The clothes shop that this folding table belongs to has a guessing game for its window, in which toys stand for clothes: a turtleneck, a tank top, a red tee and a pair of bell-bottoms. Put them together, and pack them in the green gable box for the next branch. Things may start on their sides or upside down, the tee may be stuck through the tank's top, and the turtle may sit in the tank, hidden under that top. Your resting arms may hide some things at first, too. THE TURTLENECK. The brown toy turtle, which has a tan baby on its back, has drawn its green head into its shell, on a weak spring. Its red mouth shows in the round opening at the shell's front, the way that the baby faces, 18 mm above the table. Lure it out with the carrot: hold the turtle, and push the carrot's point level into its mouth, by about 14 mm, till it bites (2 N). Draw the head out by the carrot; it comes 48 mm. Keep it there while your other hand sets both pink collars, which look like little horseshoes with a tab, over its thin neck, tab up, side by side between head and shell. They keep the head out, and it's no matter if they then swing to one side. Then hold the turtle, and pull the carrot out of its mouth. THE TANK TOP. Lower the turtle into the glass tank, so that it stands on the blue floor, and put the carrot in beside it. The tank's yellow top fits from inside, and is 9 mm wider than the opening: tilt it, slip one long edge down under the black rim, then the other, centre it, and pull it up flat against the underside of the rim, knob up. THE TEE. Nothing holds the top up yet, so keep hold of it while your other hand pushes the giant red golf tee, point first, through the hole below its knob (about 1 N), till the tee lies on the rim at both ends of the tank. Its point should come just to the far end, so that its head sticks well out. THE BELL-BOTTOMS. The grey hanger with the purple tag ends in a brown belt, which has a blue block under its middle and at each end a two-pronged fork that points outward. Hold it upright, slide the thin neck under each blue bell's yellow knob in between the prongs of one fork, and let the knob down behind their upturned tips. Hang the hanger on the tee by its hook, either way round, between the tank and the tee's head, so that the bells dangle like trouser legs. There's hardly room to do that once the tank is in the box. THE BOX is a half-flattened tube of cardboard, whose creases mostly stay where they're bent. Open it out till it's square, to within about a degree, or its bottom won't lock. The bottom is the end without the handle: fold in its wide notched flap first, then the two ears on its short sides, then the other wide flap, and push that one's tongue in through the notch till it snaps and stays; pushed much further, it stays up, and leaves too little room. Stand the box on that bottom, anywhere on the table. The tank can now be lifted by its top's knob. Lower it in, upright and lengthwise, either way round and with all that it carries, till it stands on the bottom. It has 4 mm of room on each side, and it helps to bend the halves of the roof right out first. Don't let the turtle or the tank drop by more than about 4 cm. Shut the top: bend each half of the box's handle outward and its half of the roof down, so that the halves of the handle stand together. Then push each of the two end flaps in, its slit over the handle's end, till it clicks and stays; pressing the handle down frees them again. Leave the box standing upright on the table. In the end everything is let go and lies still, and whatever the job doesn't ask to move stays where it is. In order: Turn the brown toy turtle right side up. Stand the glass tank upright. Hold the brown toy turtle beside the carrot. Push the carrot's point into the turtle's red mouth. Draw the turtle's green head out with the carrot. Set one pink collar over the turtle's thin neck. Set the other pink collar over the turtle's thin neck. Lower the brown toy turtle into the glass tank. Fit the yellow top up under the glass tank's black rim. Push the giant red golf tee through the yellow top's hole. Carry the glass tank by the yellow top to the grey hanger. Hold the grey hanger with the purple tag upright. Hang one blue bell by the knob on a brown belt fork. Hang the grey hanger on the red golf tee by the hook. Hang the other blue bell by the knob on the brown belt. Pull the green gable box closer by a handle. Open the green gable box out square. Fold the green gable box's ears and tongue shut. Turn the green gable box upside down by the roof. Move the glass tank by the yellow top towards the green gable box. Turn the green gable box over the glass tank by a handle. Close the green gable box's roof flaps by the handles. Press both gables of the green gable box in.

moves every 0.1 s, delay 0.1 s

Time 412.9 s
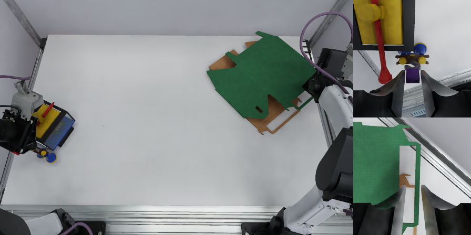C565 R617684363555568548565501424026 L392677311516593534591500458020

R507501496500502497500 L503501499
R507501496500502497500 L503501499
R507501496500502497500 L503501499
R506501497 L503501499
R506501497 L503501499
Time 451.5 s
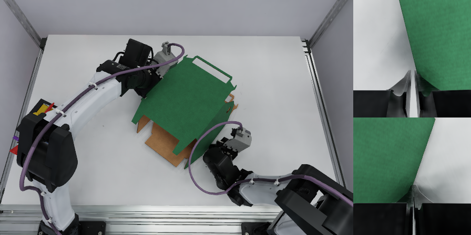C565 R529710322501553585588540474000 L476688364534583544562515423000

R494499502 L500497502
R495499501 L500497502
R496499500 L500497502
R496499500 L500497502
R496499500 L500497502
R496499500 L500497502
R496499500 L500497502
R496499501 L500497502
R496499501 L500497502
R497499501 L500497502
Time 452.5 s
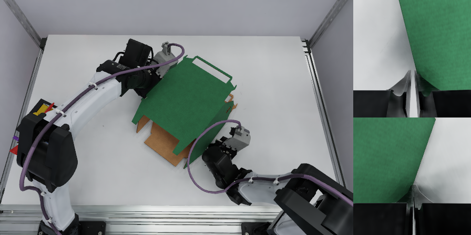C565 R528710322501553585588540474000 L476688364535583544562515423000

R497499500 L500498502
R498499500 L500498502
R498499500 L499498503
R498499500 L499499502
R498499500 L500499502
R498499500 L500499502
L499499502
L499499503
L499499503
L499499502
L499499502
L499499502
L500499503
L499499503
L499499503
L499499502
L499499503
L499499503
L499499502
L499499503
L499499502
L499499502
L499499502
L499499503
L499499503
L499499502
L499499502
L499499502
L499499502
L499499502
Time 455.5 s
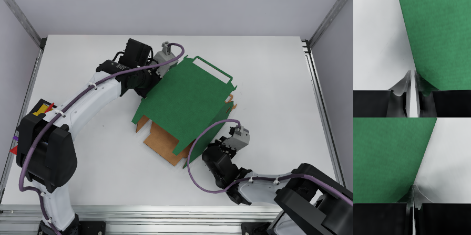C565 R528710322500553585588540475000 L476687364535583544562515423000

L499499502
L499499502
L499499502
L499499502
L499499502
L499499502
L499499502
L499499502
L500499502
L500499502
L500499502
L500499502
L500499502
L500499502
L500499502
R500499501500500500531 L500499502
R501499501500500500531 L500499502
R501500500500500500527 L500499502
R504505496
R505506496
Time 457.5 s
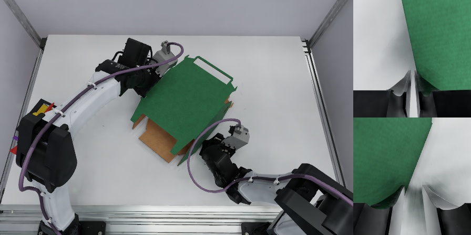C565 R527708324498552586587543476029 L476687365535582545562515423000

R505506496
R505506496498500498500
R505506496
R505506496498500498500
R505506496498500498500
R505506496
R505506496
R505506496
R505506496
R505506496
R505506496
R505506496498500498500
R505506496
R504506496498500497500
R504506496498500497500
R504505496498500497513
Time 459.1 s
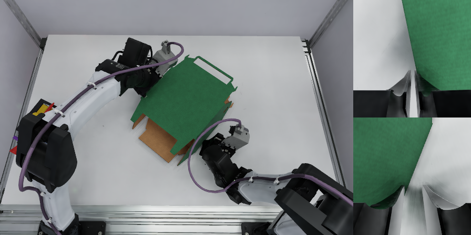C565 R526708324498552586587544476030 L476687365535582545562515423000

R504505496498500497512
R505506496498500497510
R506508494497500496500 L500502499
R506508495497500496500 L500502499
R506508495497500496500 L500502499
